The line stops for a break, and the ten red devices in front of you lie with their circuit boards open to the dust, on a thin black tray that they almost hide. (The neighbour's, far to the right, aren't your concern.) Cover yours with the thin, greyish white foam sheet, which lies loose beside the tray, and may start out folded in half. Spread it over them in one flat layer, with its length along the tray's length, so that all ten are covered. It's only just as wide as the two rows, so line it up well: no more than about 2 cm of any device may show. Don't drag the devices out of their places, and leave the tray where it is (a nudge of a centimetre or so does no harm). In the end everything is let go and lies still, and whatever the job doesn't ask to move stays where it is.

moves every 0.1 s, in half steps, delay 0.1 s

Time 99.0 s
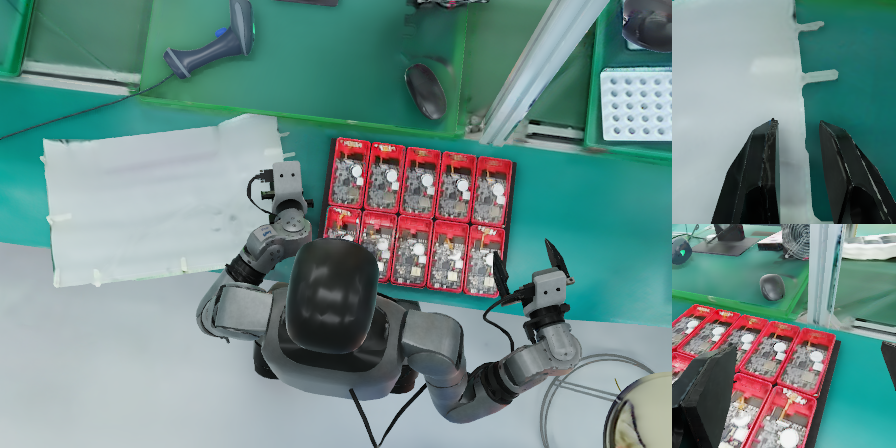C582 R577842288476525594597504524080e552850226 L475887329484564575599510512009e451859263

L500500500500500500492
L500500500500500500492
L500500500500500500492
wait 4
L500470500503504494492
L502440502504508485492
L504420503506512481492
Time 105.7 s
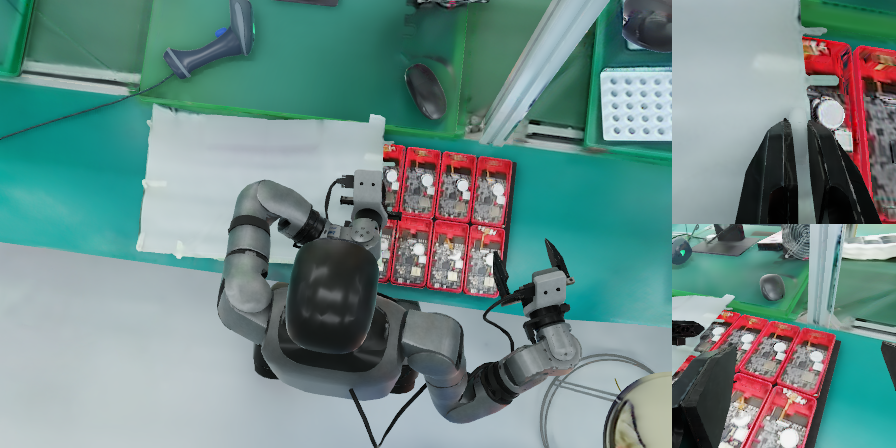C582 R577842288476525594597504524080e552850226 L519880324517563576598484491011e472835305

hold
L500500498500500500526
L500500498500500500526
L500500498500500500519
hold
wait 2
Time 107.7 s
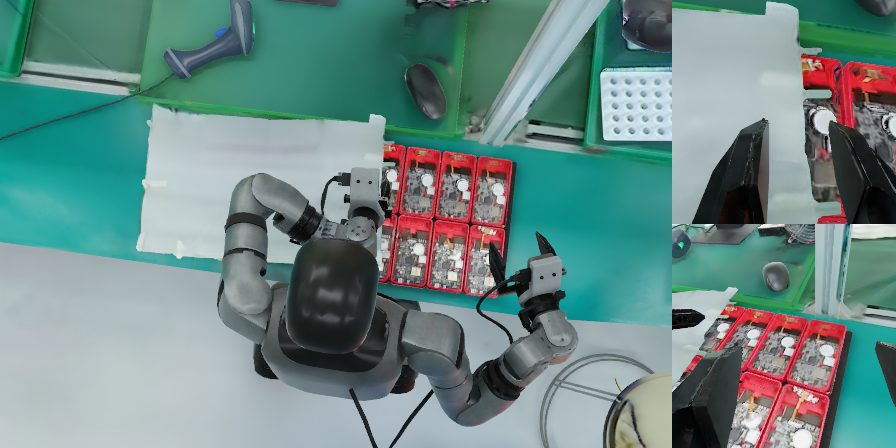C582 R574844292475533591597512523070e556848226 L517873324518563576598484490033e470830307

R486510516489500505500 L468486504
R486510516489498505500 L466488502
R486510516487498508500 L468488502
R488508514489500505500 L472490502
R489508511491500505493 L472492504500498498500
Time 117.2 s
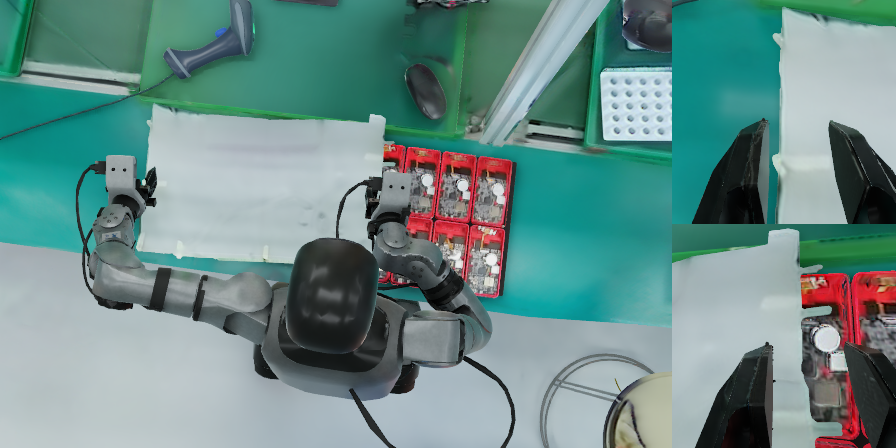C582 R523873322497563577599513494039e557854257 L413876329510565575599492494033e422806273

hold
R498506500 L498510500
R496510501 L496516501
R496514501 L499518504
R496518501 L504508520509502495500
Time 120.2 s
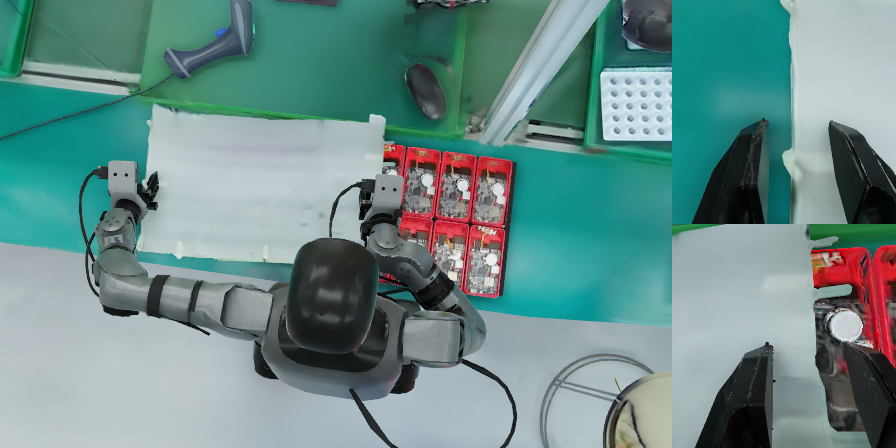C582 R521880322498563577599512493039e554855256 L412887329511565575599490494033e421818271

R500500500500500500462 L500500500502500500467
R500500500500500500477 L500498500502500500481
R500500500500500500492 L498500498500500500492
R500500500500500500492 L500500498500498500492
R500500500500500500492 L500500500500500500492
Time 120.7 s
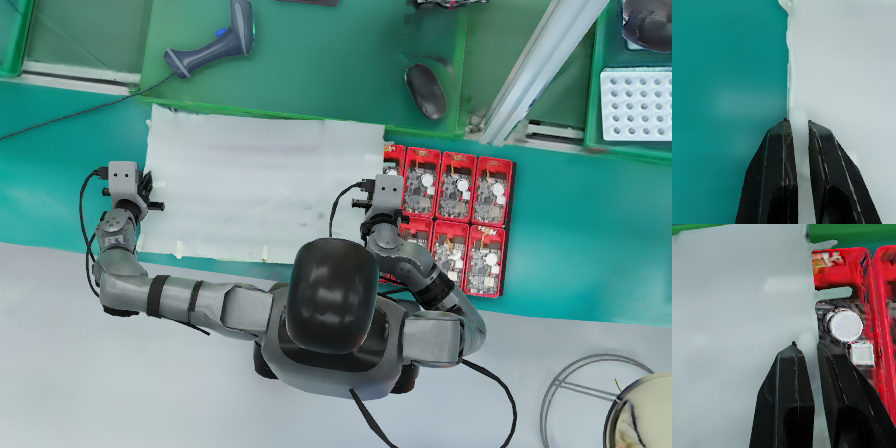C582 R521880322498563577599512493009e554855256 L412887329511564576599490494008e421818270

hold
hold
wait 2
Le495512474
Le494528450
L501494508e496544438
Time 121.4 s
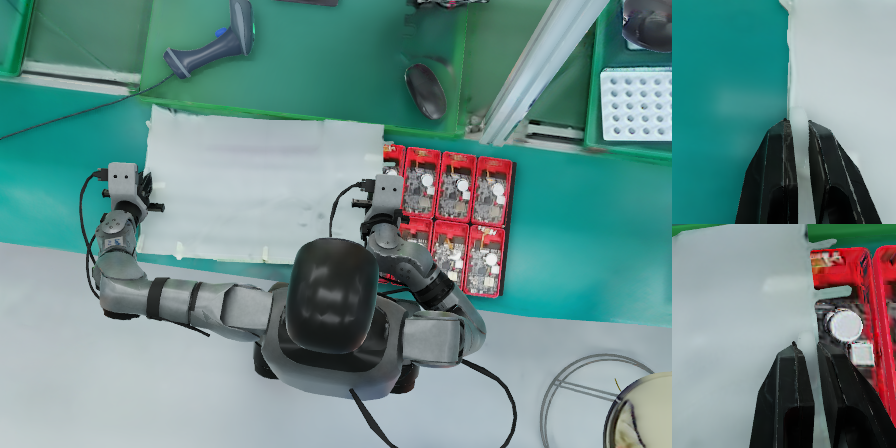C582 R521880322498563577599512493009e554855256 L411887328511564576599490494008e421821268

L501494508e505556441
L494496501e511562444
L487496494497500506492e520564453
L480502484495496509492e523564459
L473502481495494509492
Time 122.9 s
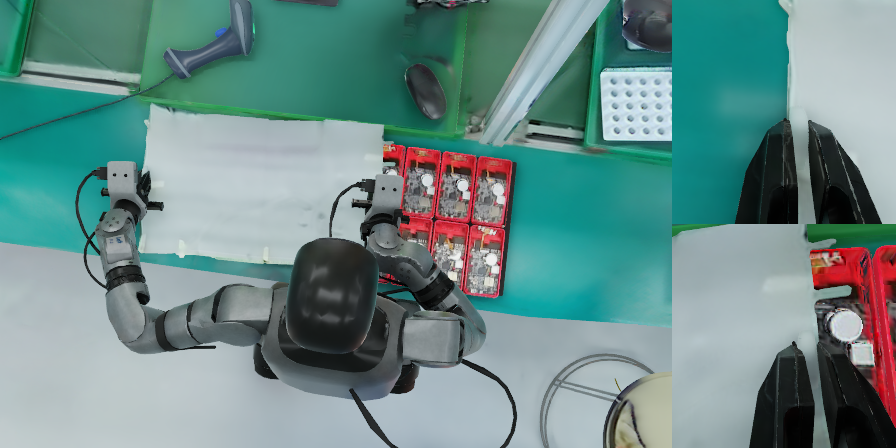C582 R521880322498563577599512493009e554855257 L411886329510564576599491495008e423834255

hold
R500472502502500504492 L504468503501500496492
R499444504503500508492 L507436505503500492492
R497422506505500511492 L511412509507500489492
R499418504505500511492 L514402516508500487492
R502418504503500512492 L516400516508500487492
R506418503504500514492 L518400516508498487492
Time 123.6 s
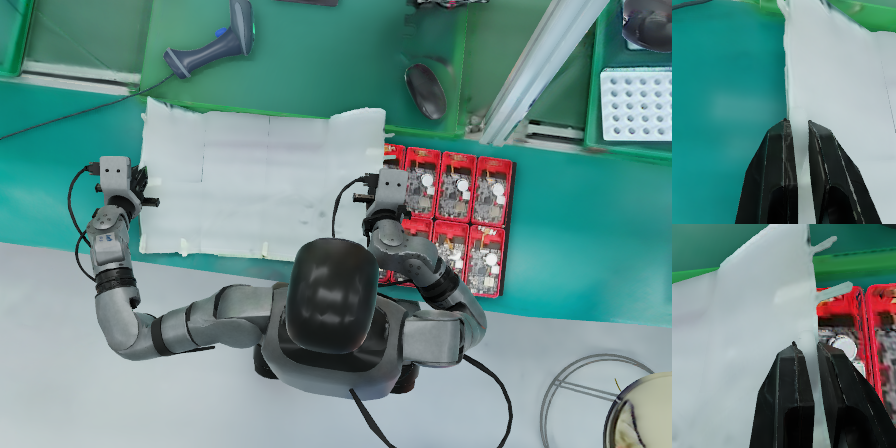C582 R521864323494560580598519493009e555853261 L413869329514562577599484494008e421827253

R514424502504502516492e503492526 L524402515508500485492
R522426501506504517492e511490521 L530402514506502483492
R526446501506504513492 L530428512504502487492
R526462497503502510492 L529454508503500490492
R528476496501504508492 L529470506503500492492
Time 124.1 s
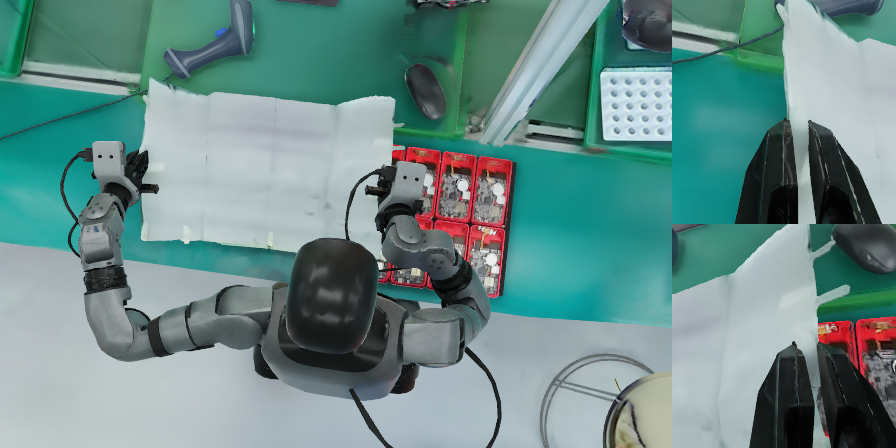C582 R525853323490557581596528492009e558851264 L418855332519559579597477493008e420822252

R528480496501502506492 L531474506503500492492
R528482496501502506492e537480491 L529474506503500492492
R530486494e542476485 L531482504503500494492
R530490494501504504492 L533490504501500494492
R531492494 L537492503501502494492
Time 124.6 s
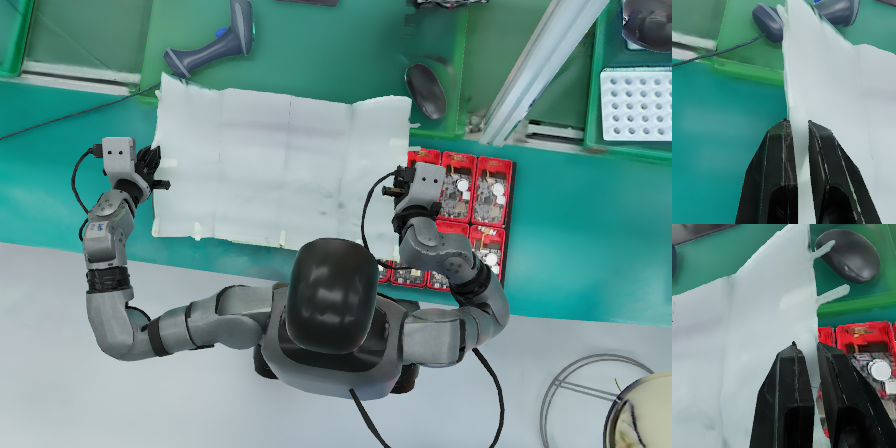C582 R531850322490557582595530491009e565847262 L425852332522557579596473493008e420822252

R533492494 L534496502501500494492
R535492493e537474471 L534498502499500494492
R533492494502502502492e536470469 L536498501499500492492
R530492496 L533498502499502494492
R528492494 L533500502501502494492
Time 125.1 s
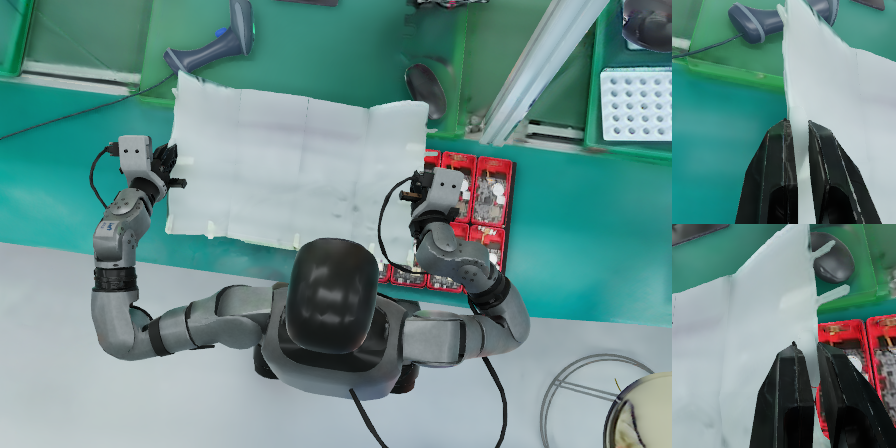C582 R538850320491557582594531489009e571843255 L432851333525556579595470492008e420824253

R531492494502504502492 L533502502501500494492
R535492493 L534502502501500492492e505524505
R535490493 L536502501499500492492e505526507
R537492493 L536504499497500494492
R535490493504504501492e518468464 L536508497497500494492
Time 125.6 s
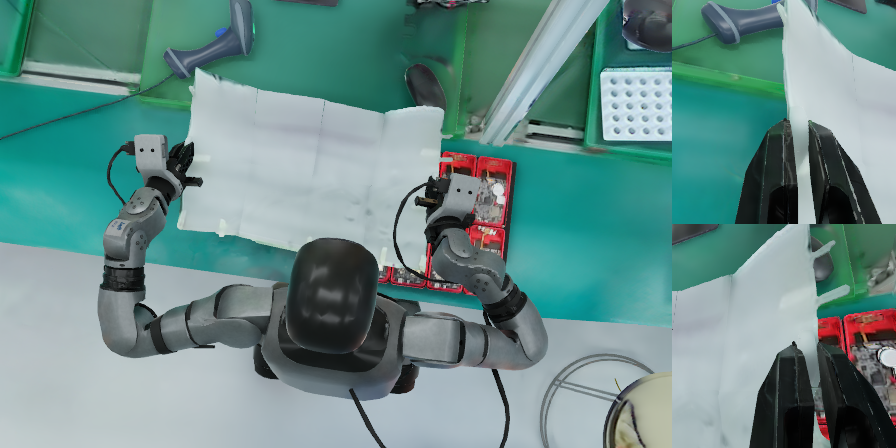C582 R545851317491558581594531488009e576836248 L440851333527555579594467491008e421827254

R534488496504504501492e512474466 L536506499499500494492
R526488501 L524502501
R528488498 L526502501499500494492
R532490496 L528504500499500494492
R539492493 L536504501499500492492e507522509
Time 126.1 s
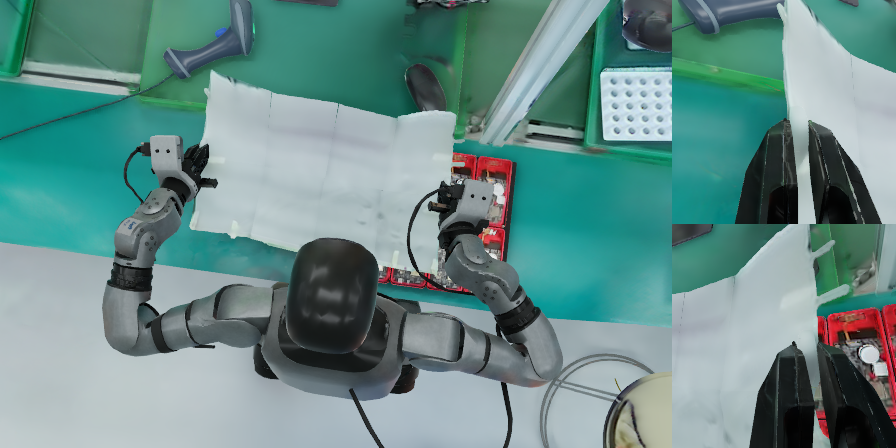C582 R550851315491558581594531488009e579830241 L445852333528555579593465491008e422830255

R540488495504504499492 L534504502499500492492e507526509
R540488495 L536506499499500492492
R541488493 L536510495497500494492
R542488495 L538508499499500494492
R534490498 L528504500499500494492
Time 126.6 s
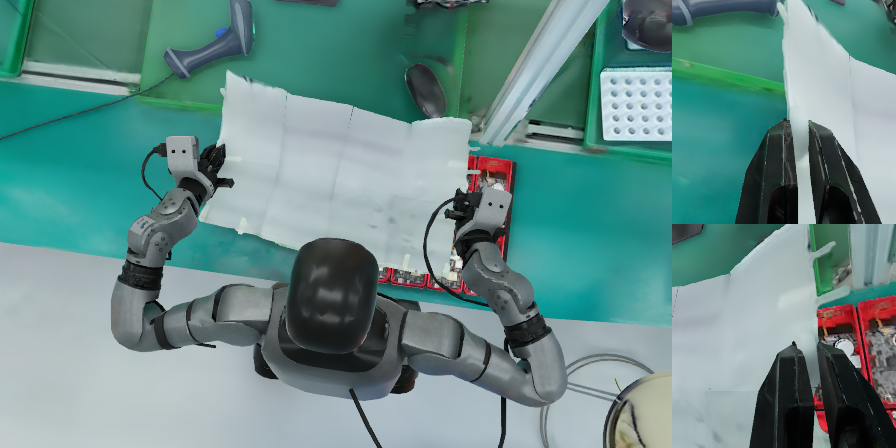C582 R557850312491557582594533487009e578826234 L453853333529554579592462491008e423834257

R534490498 L528504500
R538492495 L532504498
R544494494 L538504497499500494492
R546492494 L538506497499500494492
R546492494503502496492 L538506497499500494492
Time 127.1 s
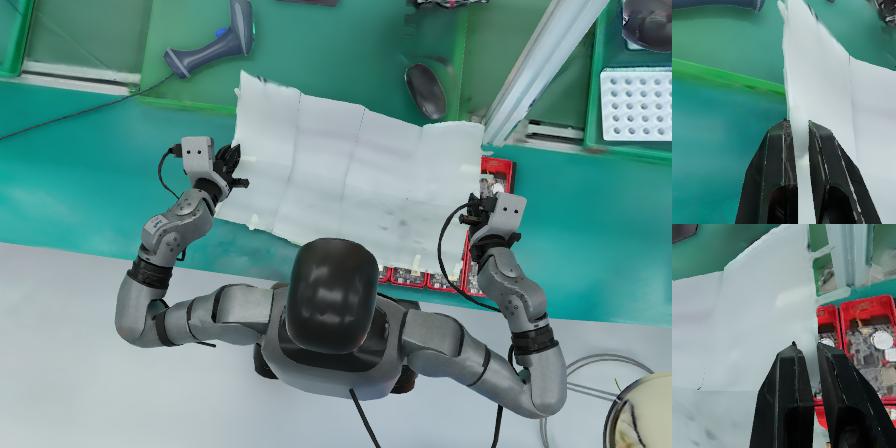C582 R562850310491557582594533488009e578825230 L458854333530553579592461492008e424836258

R545492492503504496492 L538504497
R544492494503504496492 L536506497497500494492
R544494494 L536506497
R546494496501502496492 L538506495
R548496496501504494492 L539504493
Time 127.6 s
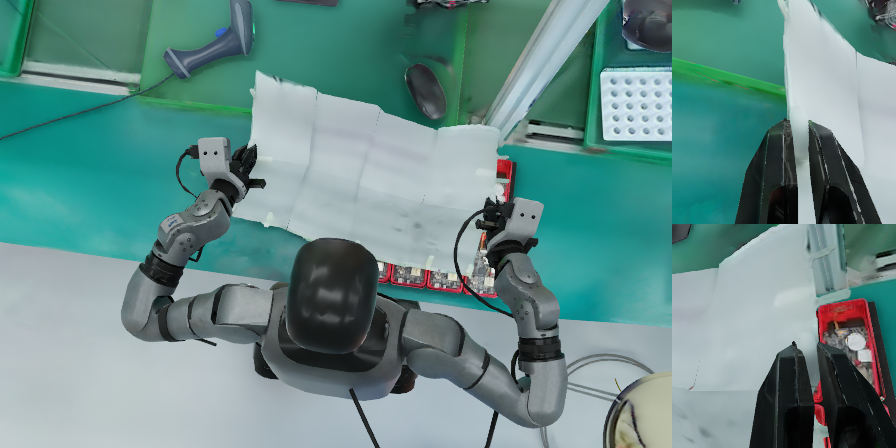C582 R569850308491556582594531488009e576824227 L466855333531553579591459492008e426839262

R548494496499504494492 L539504493
R548494496501504494492 L539506493
R548494494 L540506495
R542494497 L532506496
R542496495 L531506494
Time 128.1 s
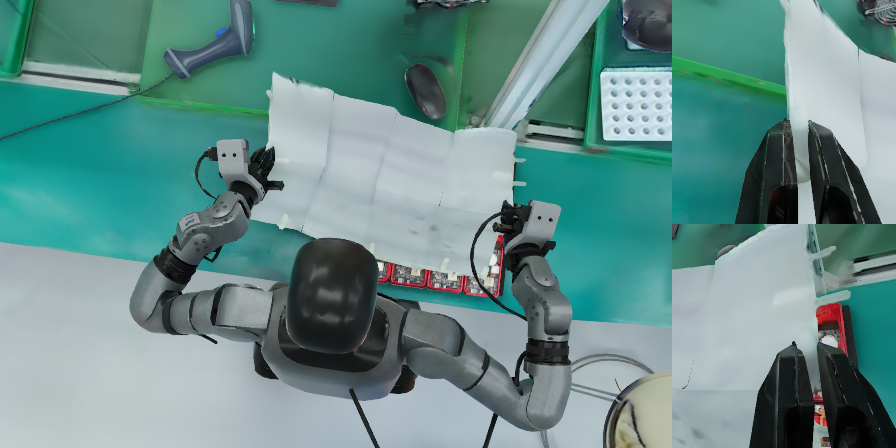C582 R576851307492557582595530488009e576823226 L473855332531553579590458492008e428843265

R542498495501504496492 L533508492
R546498494499504494492 L537508491
R548498496499504494492 L537508491
R548498494501504494492 L537508491
R544498494501504494492 L533508492
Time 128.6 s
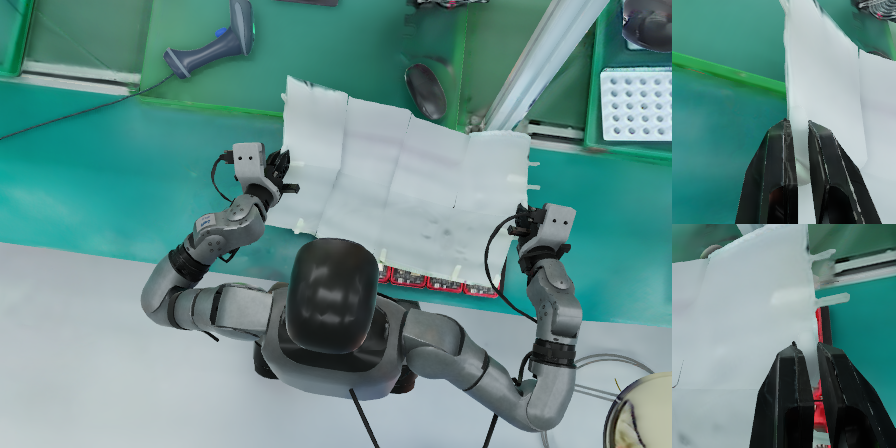C582 R583852306493557582595528488009e576822226 L480856331531553579590458493008e432846268

R538504497501504494492 L529514488499504504492
R536512497499504492492 L526520485499506506492
R534518498499502492492 L528524480497506508492
R532520498497502492492 L529528478495508509492
R530514498499504494492 L527526478495508507492
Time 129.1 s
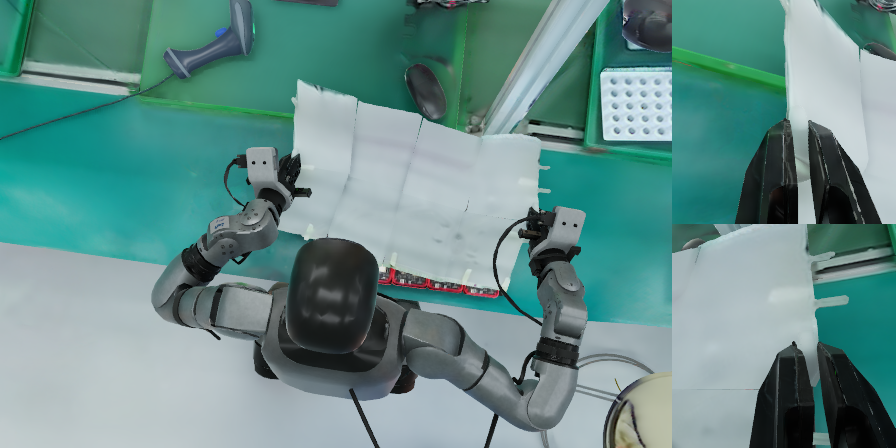C582 R587857305495559581596524488009e576823226 L483859330529554579592462493008e435849268

R524518497499504494492 L523530475495510509492
R520520499499502492492 L519532473495510509492
R518524500499502492492 L519534471495510511492
R518526500499504492492e497520504 L521532471495510509492
R518522500499504494492 L521530471495510507492
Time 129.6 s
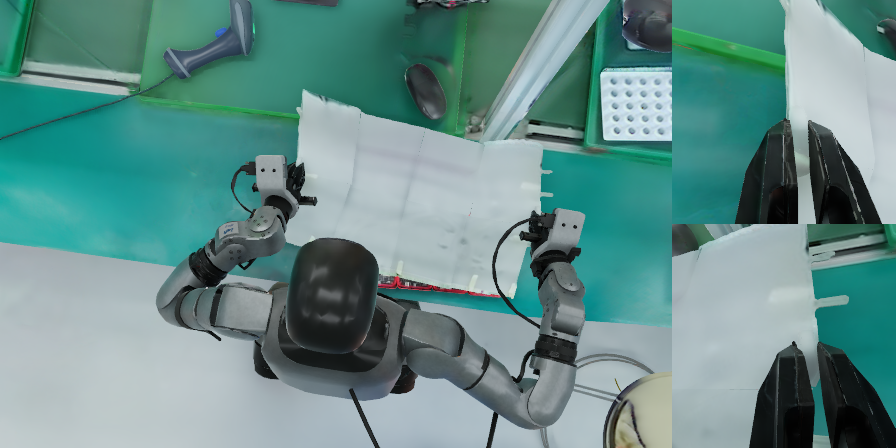C582 R589862305497560580597521488009e576825227 L484864327526557578595468492008e436851267

R518522500499502492492 L517530472495510509492
R518524498497502492492 L515528474495508511492
R516524500499504492492 L509524479498506512492
R514522500499504494492 L508522481498504512492
R516516500499504494492 L508520483499504510492
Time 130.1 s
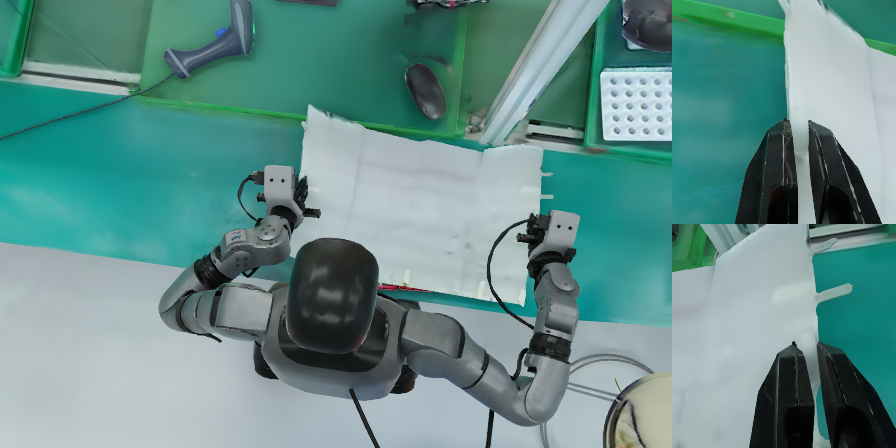C582 R589869305499562578598517488009e575829228 L485871322523562575597477490008e437852264

R518514500499504494492 L508518485499504508492
R516512500 L508518485499504506492
R516512500 L508518487499504504492
R514510500 L509518489
R514508500501502496492 L509516489500504502492
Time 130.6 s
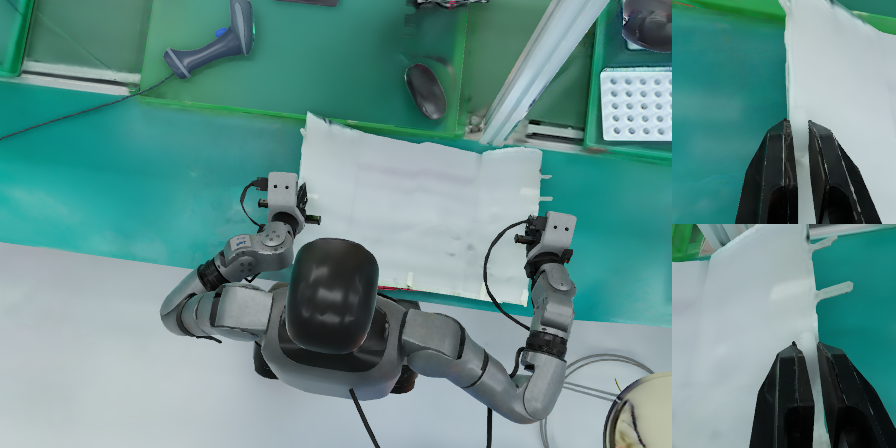C582 R590874305500563578598515487009e574830229 L484874321520564575598482489008e437852263

R514502500 L509510491
R514502500 L511508493500504502492
R514502500 L511508493
R514504500 L511510493
R514504500501504496492 L511510493500504502492
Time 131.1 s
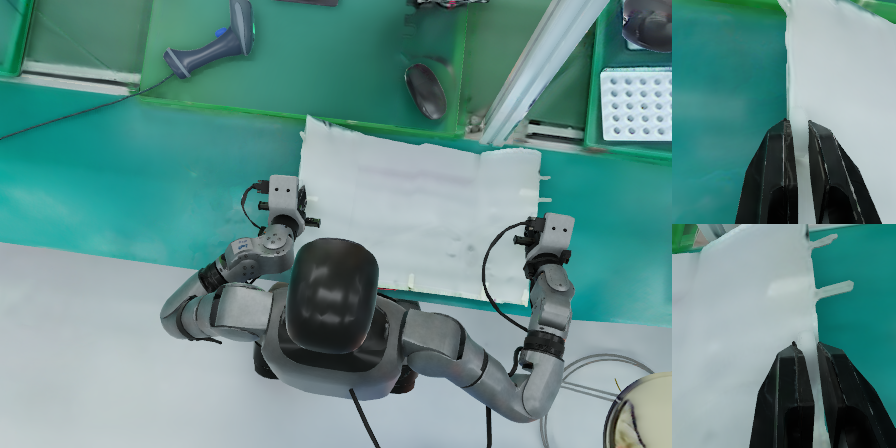C582 R590876305500563578598515488009e574832229 L483876320518564575598485489008e437852261

R514504500 L511512491
R516502500 L511510491
R518502500 L509510493498504500492
R516502500 L511510493
R514504500 L511512493498504502492
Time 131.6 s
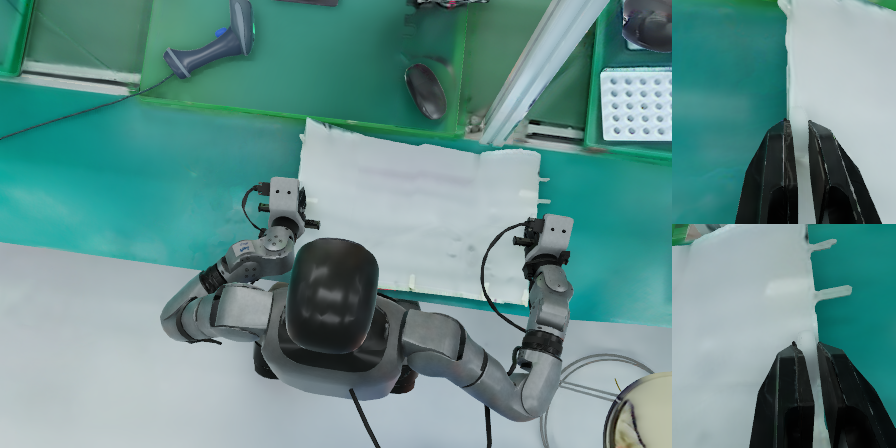C582 R591878304501563578598514487009e574833229 L483878320517564575598487489008e438852261

R514504502501502496492 L511510493
R514504500 L511510493
R514502500 L511510493500504500492
R514498500 L511506493
R512496500 L513502492e497498506
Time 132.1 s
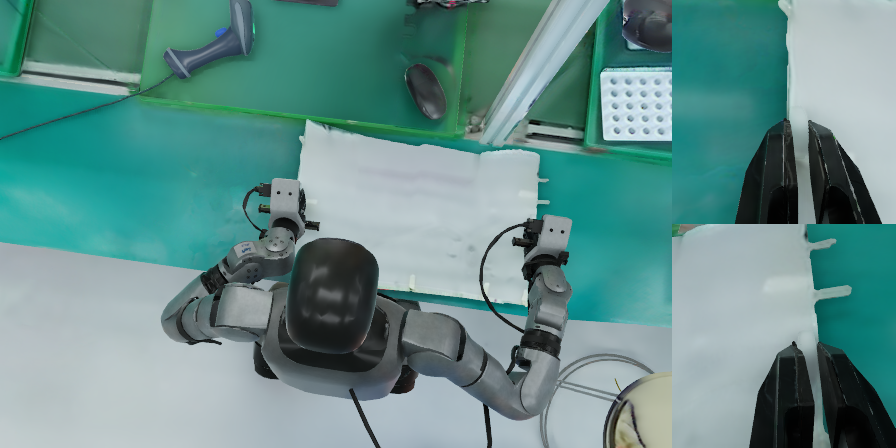C582 R591880305501563578598513488009e573834230 L483880320516564575599489489008e438853260

R514494500 L513500492e497496506
R512494500 L513502492
R514494500 L511502493
R512492500 L509500495
R512492500 L505500495
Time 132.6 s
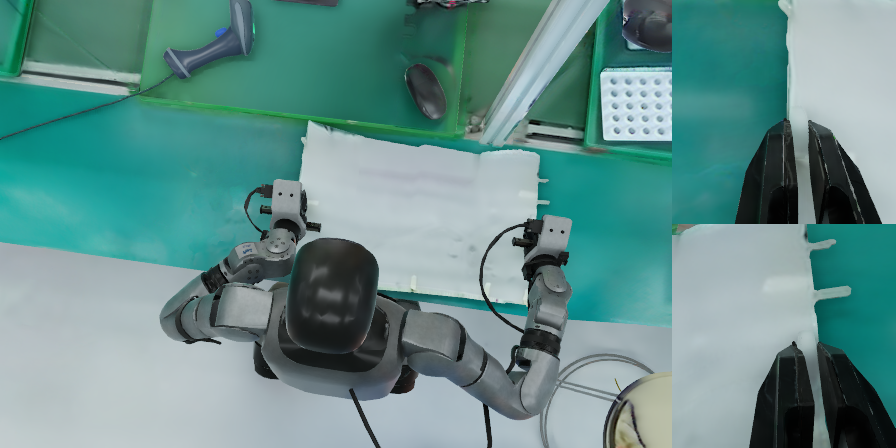C582 R592880304502563578598513487009e573834230 L484881319517564575599489488008e437852261

R508492501 L504500498
R506496499
R504498499
hold
hold
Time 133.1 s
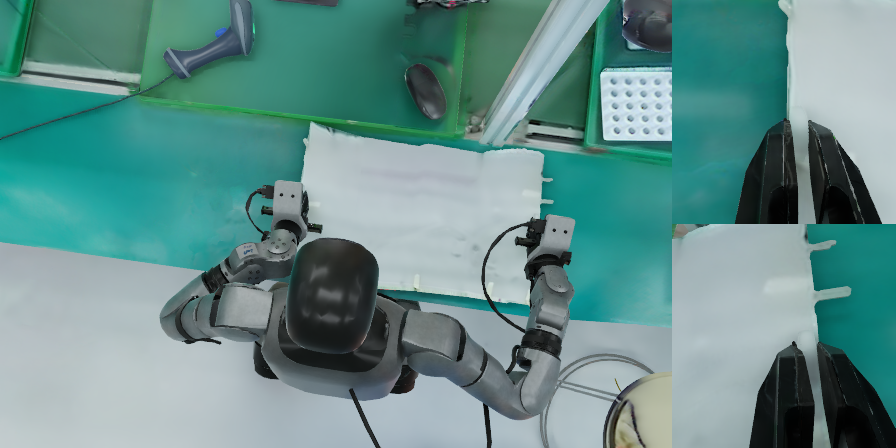C582 R592879305503562578598512487009e573834230 L484881319517564575598488487008e437852261

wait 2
R490500501 L488498503
R478500503 L477498509
R472498506 L475496511
R469498506 L475496511
R468500504 L475496511
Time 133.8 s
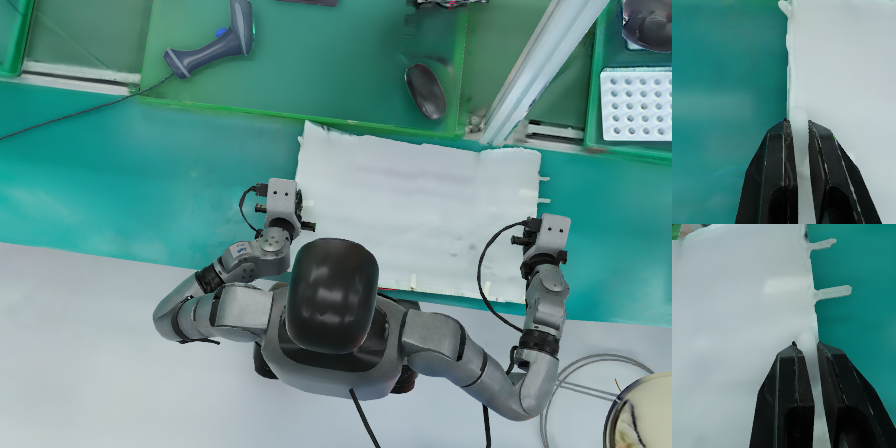C582 R590878305504562578598511486009e573834229 L481880320518564574598488486008e434850261

R466502504 L473496511
R474502503 L483496510
R476504503 L481500508
R476504503500500502492 L479500511
R472504504 L475502511
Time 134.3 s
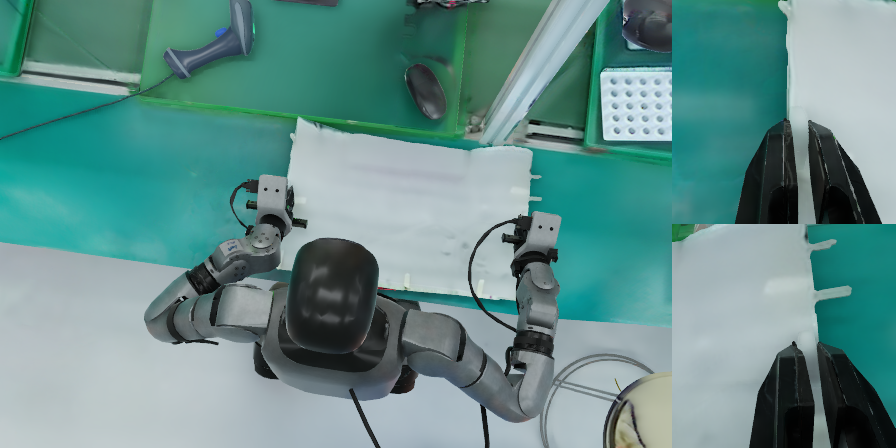C582 R586878306504562578598511486009e572835229 L477880321518564574598488486008e432847260

R472502504 L477500511
R478502503 L483500508
R480504503498500502492 L485500508
R480504501 L483500508
R476504503 L481502508502498502492
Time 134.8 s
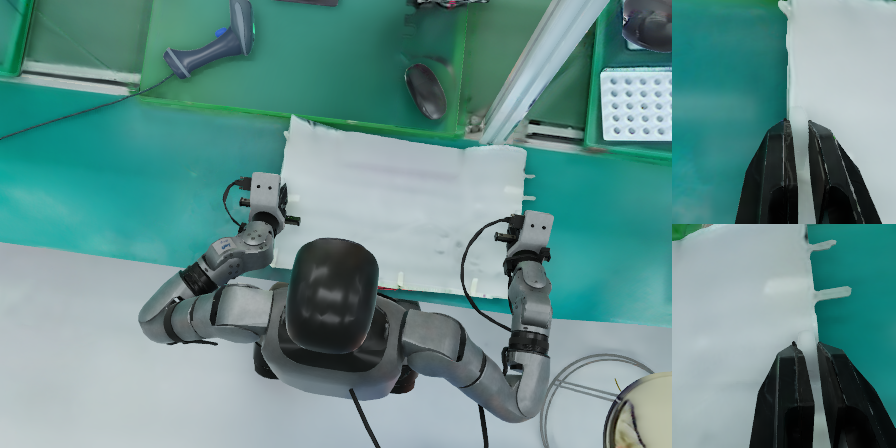C582 R583878306505563577598510485009e571835228 L474880322519564574598487486008e430845260

R476502505500500502492 L481502508
R478504503 L481500510e488486503
R478502505 L479498513502500504492e489484505
R478502505502500504492 L483500510
R478502505 L485502508
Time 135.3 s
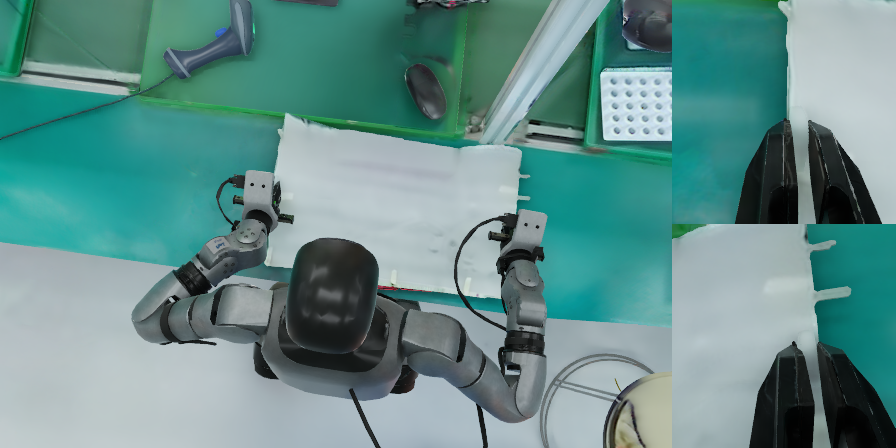C582 R581879307506563577598510484009e571836228 L472880323519564574598488484008e428842260

R476502505 L481502508
R478502505500500502492 L481500508
R476502505 L481500510
R476502505 L481500510
R478502505 L483500508
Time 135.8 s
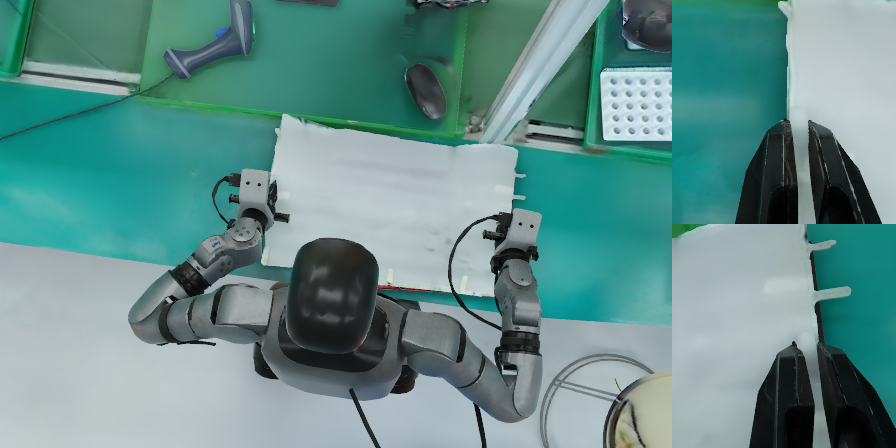C582 R579879307507563577598510483009e570837228 L470880324520564574598488484008e427841259

R482500502 L485500508
R486500502 L489500507
R486500502 L489500507
R488502502 L491498505
R488502502 L491498505
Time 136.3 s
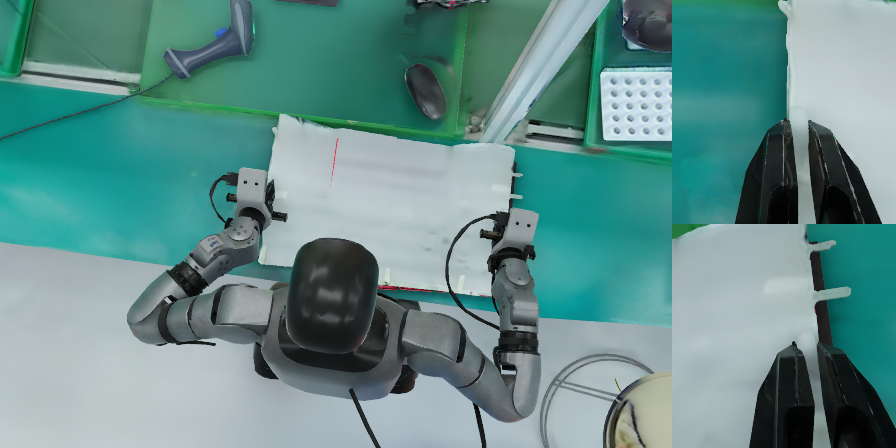C582 R577879307507563577598511483009e570838228 L469880324519564574598488485008e427841259

R490502501 L493498505
R494500501 L494500503
hold
hold
hold
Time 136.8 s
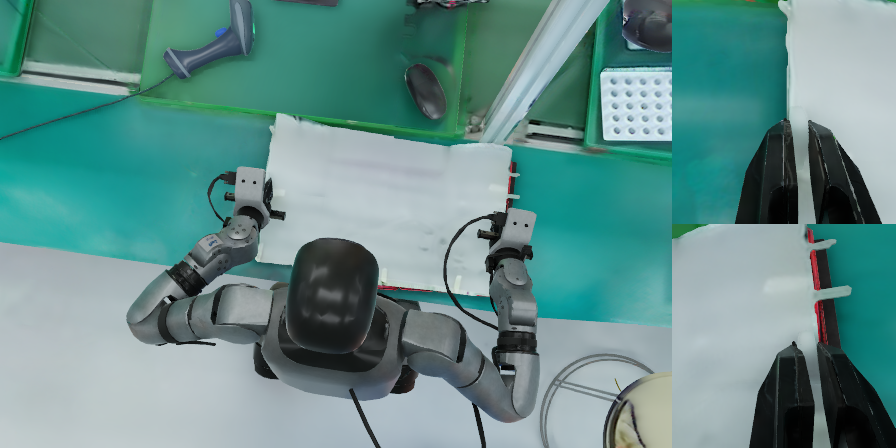C582 R577879307506563577598511483009e570838228 L468880325518564575598489486008e427841259

hold
R500500502500502500520
R500500502500502500520
R500500500500500500515
hold
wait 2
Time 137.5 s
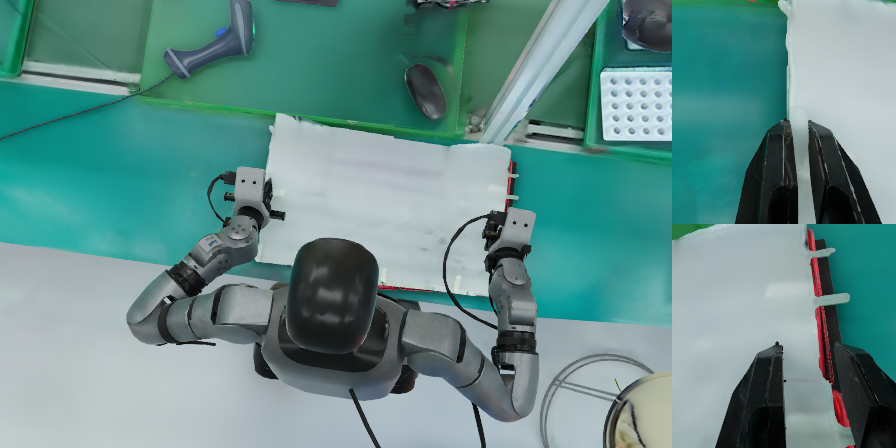C582 R577879307506563577598511483027e570836228 L468880325518564575598489486008e427841259

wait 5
R509476495
R517450488
R518454482497492504495
R513472478495484509495
R513488476493478511500
R517496472491478509494
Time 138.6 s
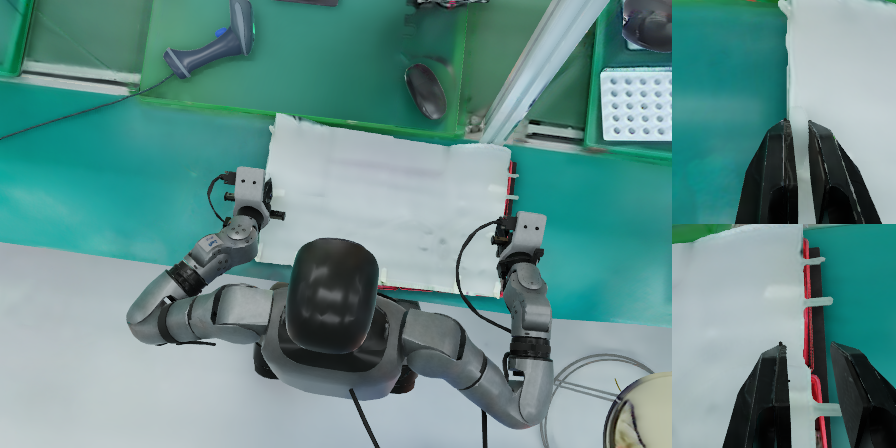C582 R579873302495567574599515494022e573829226 L468880325518564575598489486008e427841259

R521496473491480509494
R523498471491480509500
R518498482495486505500
R518498480495486505494
R519498477493484507494
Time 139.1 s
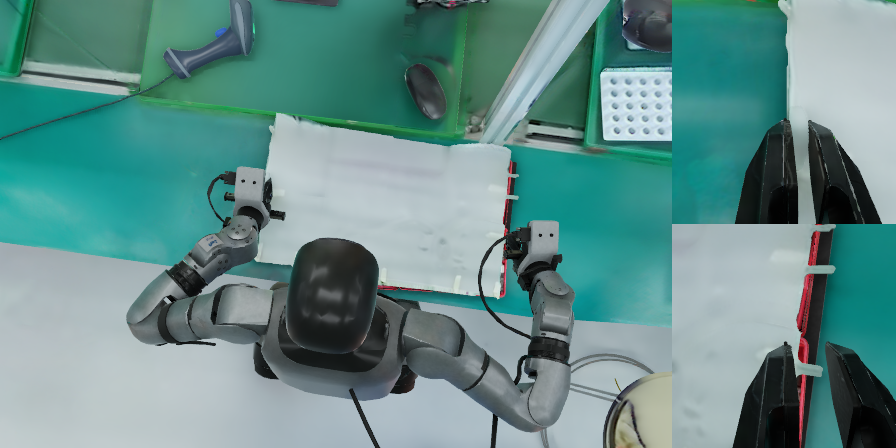C582 R581873297480570569598521507015e576824226 L468880325518564575598489486008e427841259

R525500471491480507500
R520500479495488505500
R517504476493486505500
R517504472493484507500
R522504467491480507500
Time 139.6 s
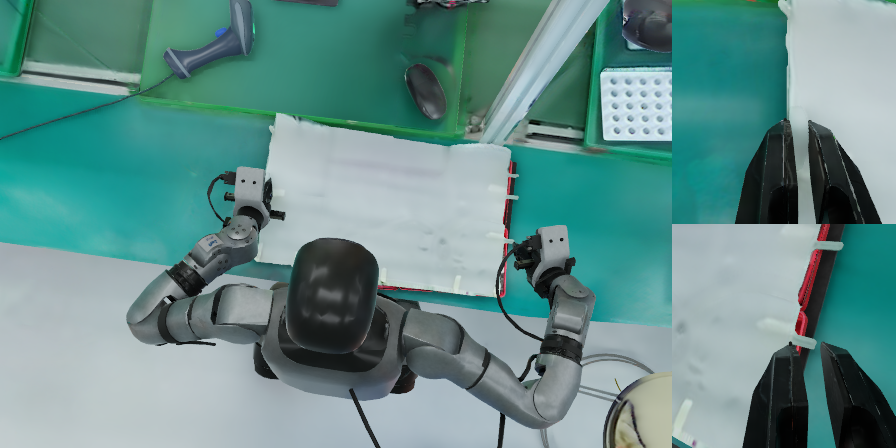C582 R584873291465573559594528521012e578820228 L468880325518564575598489486008e427841259

R517502478493486505500
R515504478493486505488
R515506474491484507488
R518506467491480507500
R514516468492488503500
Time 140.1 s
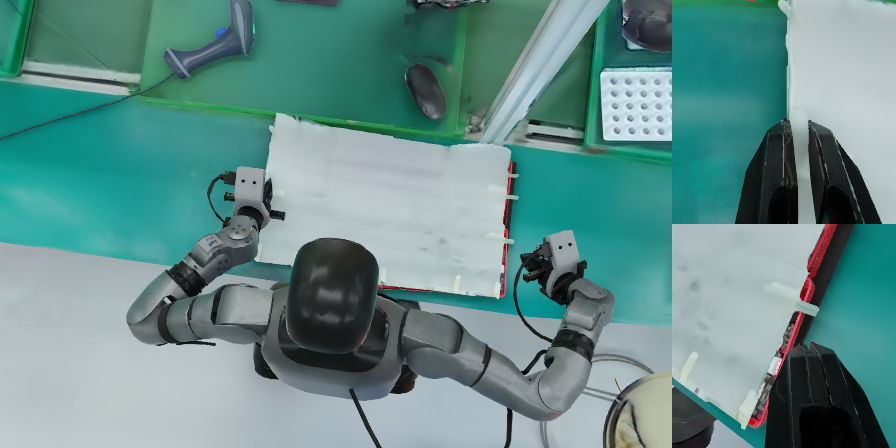C582 R585874287454573550588534532000e579819231 L468880325518564575598489486008e427841259

R507524473
R501526478
R501526480
R502524482
R500522486
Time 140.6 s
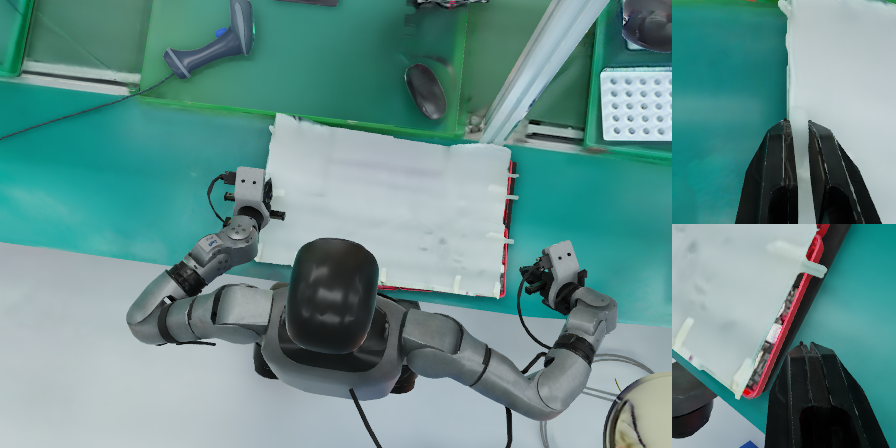C582 R585879282452574547587535534000e579821230 L468880325518564575598489486008e427841259

R500520486
R500520486
R500518488
R503514492
R501510494
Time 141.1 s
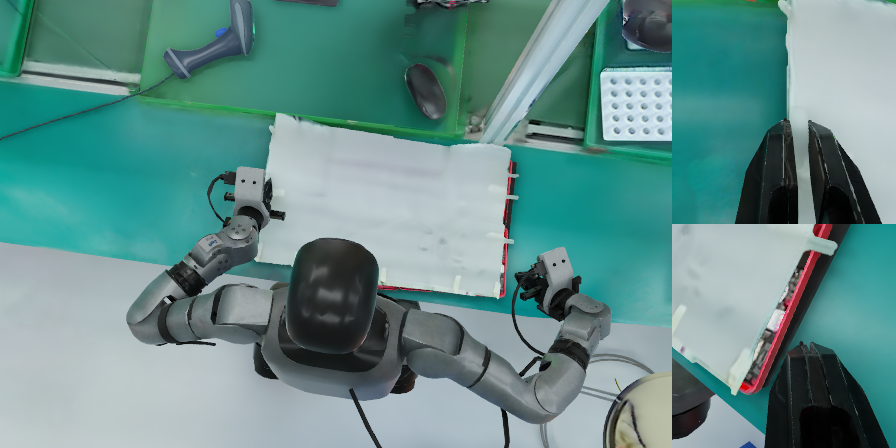C582 R583882280452574547587534535000e578823229 L468880325518564575598489486008e427841259

R498510496
R494508499
R492508499
R496506497
R494506497
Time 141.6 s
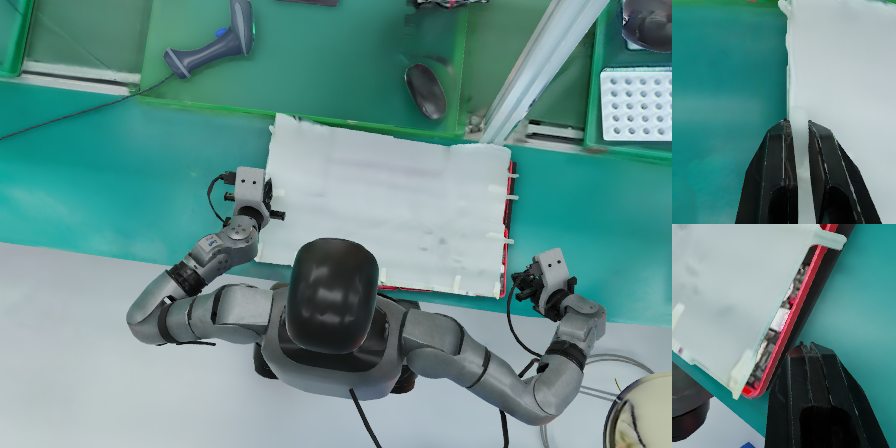C582 R582883280452574547587534535000e577823228 L468880325518564575598489486008e427841259

R494504499
R492502501
hold
R496500501
R496500502
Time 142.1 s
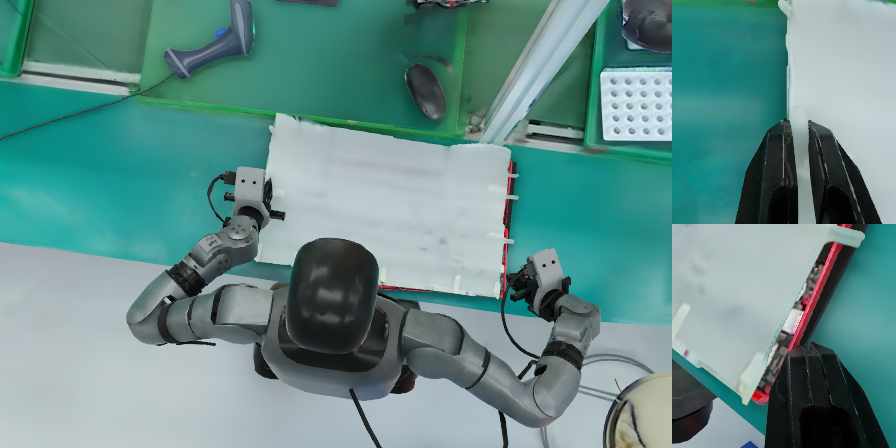C582 R580883280452575547587534535000e577823228 L468880325518564575598489486008e427841259

R494500503
R492500503
R488498503
R486498502e493510491
R490498501e493510493
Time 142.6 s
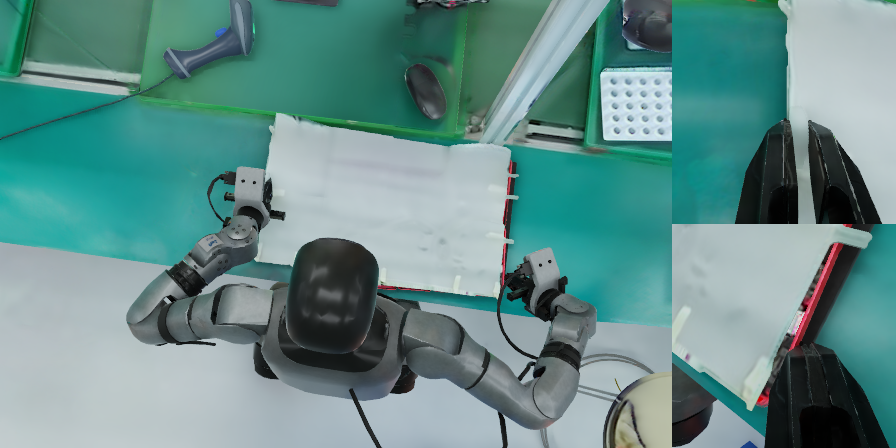C582 R578884280453575547588534534000e577823227 L468880325518564575598489486008e427841259

hold
hold
hold
hold
R496500501
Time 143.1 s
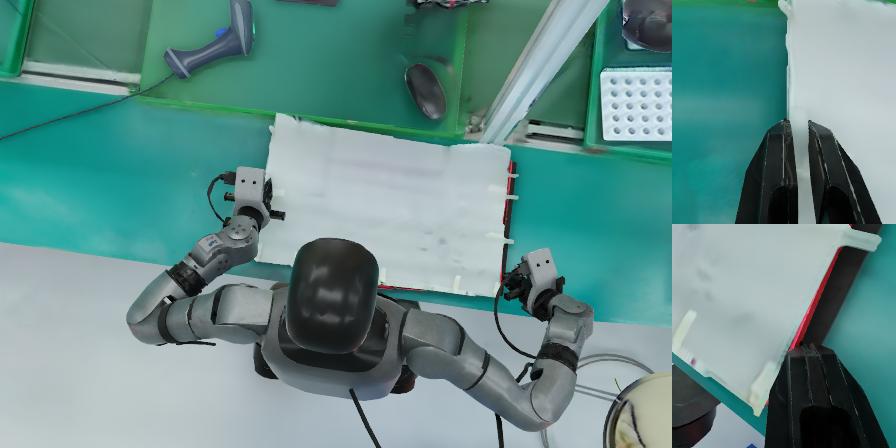C582 R578884280453575548588534533000e576824226 L468880325518564575598489486008e427841259

R494500501502502504500
R494500503
hold
R510486497
R521472491500500500500
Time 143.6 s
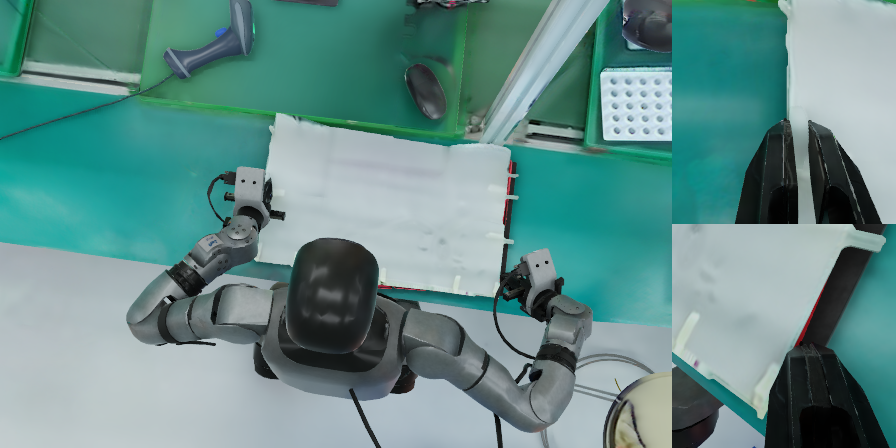C582 R577883280452573548587535534000e576822226 L468880325518564575598489486008e427841259

R516452484500484500500
R506440483502470498500
R484446486502462498500
R466458490504458498500
R463478495504464498500
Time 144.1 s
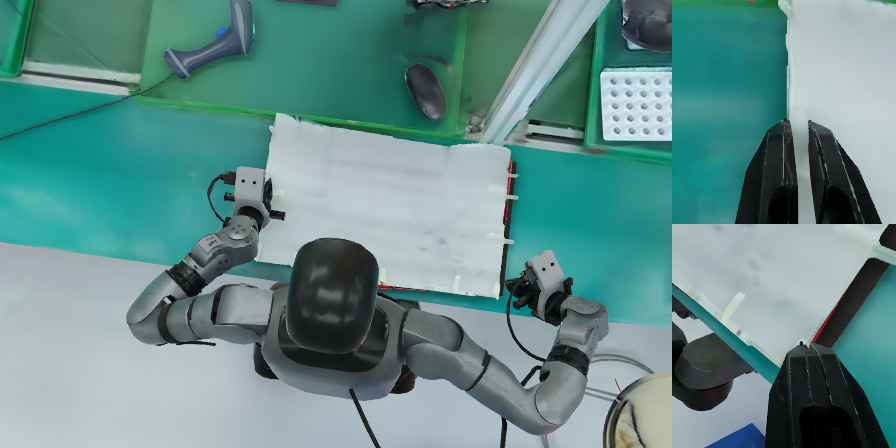C582 R575873276443573537578536551000e577817226 L468880325518564575598489486008e427841259

R467492496502472498500
R469500498501476496500
R471504496499478496500
R471506496500480498500
R471506496500480498500
